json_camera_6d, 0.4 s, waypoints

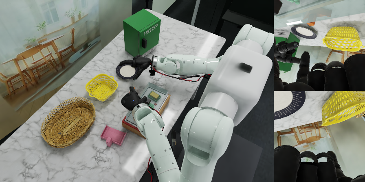R -47 -104 1252, -68 73 9, 71 68 -18, 93, tips -42 -84 201, -29 -204 193, -10 -130 105, 7 -131 92, 23 -123 99. L 3 35 1095, 32 -6 95, -85 -47 26, 60, tips -46 107 208, -45 185 193, -21 130 100, -12 126 86, 11 123 92. Camera 1079, 0 -57 -82
{"right": {"position": [-0.047, -0.104, 1.252], "rotation": [0.191, 0.059, 0.980, 0.710, 0.681, -0.179], "gripper": 0.093, "thumb": [-0.042, -0.084, 0.201], "index": [-0.029, -0.204, 0.193], "middle": [-0.010, -0.130, 0.105], "ring": [0.007, -0.131, 0.092], "little": [0.023, -0.123, 0.099]}, "left": {"position": [0.003, 0.035, 1.095], "rotation": [-0.428, 0.882, 0.196, -0.846, -0.467, 0.258], "gripper": 0.060, "thumb": [-0.046, 0.107, 0.208], "index": [-0.045, 0.185, 0.193], "middle": [-0.021, 0.130, 0.100], "ring": [-0.012, 0.126, 0.086], "little": [0.011, 0.123, 0.092]}}

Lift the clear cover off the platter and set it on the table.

{"right": {"position": [-0.047, -0.104, 1.252], "rotation": [0.191, 0.059, 0.980, 0.710, 0.681, -0.179], "gripper": 0.093, "thumb": [-0.042, -0.084, 0.201], "index": [-0.029, -0.204, 0.193], "middle": [-0.010, -0.130, 0.105], "ring": [0.007, -0.131, 0.092], "little": [0.023, -0.123, 0.099]}, "left": {"position": [0.068, 0.043, 1.070], "rotation": [-0.397, 0.910, 0.118, -0.863, -0.414, 0.288], "gripper": 0.050, "thumb": [-0.040, 0.113, 0.208], "index": [-0.040, 0.180, 0.193], "middle": [-0.021, 0.130, 0.100], "ring": [-0.012, 0.126, 0.086], "little": [0.011, 0.123, 0.092]}}
